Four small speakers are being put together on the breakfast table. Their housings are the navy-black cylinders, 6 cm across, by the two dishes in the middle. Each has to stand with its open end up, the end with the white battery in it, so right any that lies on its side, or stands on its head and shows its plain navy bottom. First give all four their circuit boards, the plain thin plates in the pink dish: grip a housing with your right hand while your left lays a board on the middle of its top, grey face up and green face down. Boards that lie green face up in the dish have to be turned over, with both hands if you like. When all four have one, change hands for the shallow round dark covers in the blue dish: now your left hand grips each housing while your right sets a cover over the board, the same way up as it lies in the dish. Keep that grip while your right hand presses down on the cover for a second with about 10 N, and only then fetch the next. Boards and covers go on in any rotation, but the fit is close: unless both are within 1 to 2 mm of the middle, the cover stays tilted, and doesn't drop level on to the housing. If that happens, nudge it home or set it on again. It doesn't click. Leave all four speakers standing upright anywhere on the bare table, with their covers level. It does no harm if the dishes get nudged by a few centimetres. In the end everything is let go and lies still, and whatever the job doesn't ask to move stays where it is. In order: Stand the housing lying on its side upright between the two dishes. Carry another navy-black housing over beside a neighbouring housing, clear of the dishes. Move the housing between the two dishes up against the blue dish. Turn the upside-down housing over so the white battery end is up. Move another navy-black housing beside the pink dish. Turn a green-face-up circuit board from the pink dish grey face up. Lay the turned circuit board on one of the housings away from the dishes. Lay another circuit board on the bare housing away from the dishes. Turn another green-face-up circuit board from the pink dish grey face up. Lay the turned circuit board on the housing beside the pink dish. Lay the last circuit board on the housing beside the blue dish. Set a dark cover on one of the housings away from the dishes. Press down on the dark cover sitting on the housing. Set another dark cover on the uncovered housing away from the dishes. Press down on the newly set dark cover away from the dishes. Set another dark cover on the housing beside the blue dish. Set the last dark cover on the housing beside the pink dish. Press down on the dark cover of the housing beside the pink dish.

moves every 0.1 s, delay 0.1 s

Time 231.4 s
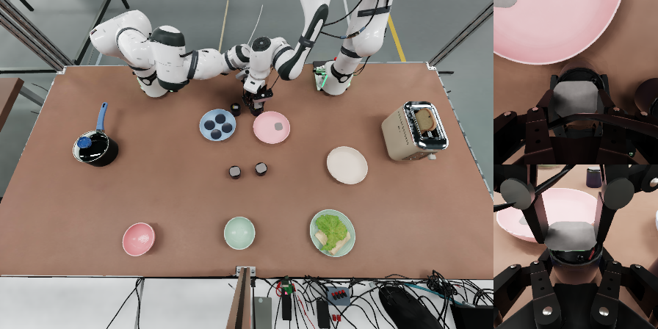C570 R515729410521537410403500477060e428637405 L515719415500600500402500478049e592572452

L495506496
L495505496
L495505496
L495505496
L495505496
L495505496
L495505496
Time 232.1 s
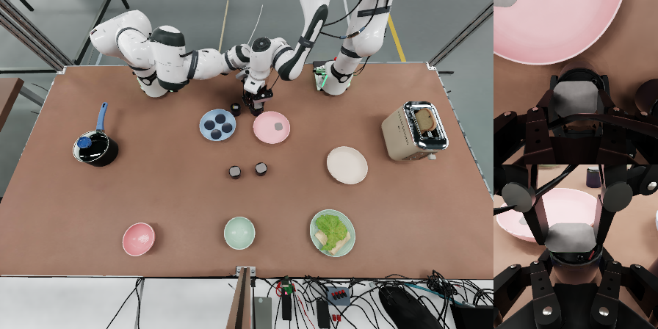C570 R515729410521537410403500477060e428637405 L515720415500600500403500477049e591573452

L496504497
L496503498
L497501499
hold
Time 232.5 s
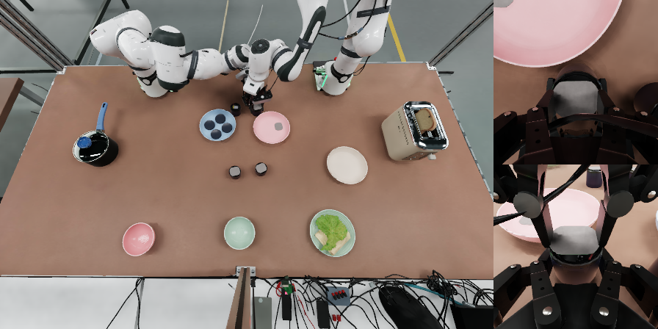C570 R515729410521537410403500477060e428637405 L514721414500600499403500477049e589573452

hold
L500498499
hold
hold
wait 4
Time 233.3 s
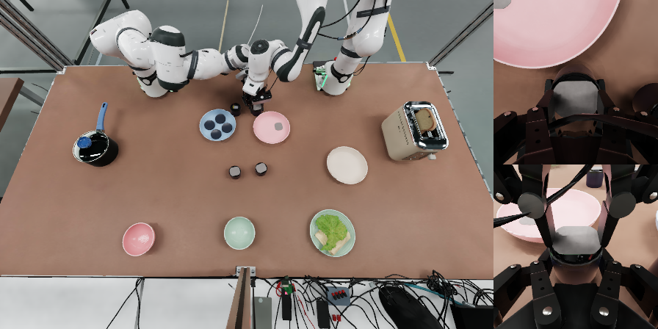C570 R515729410521537410403500477060e428637405 L514721414500600499403500477049e589574452

hold
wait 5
L501499501501500500519
R500501500 L501499501501500500519
L501499501500500500519
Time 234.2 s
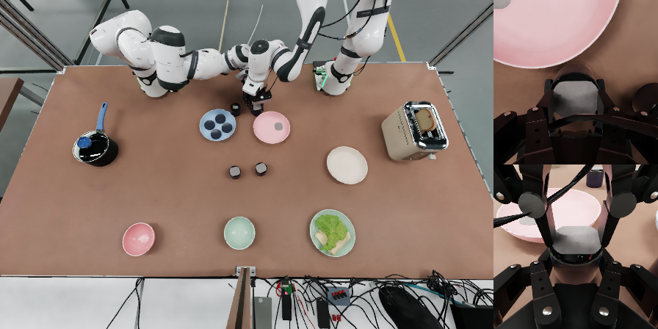C570 R515729410521537410403500477060e428637405 L514721414500600500403500477057e589574452

L501499501500500500510
L501491501
L501483501
R500500500 L505479498500506500500
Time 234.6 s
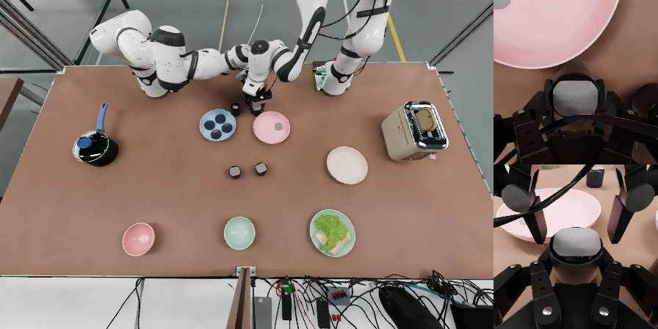C570 R515729410521537410403500477060e428637405 L513721414499600500403499477067e590573452

R500499500 L511476496500510499500
R500498500 L520481489500521498500
R500498500 L528486483500529498500
R500498500500500500523 L536492479499536498500
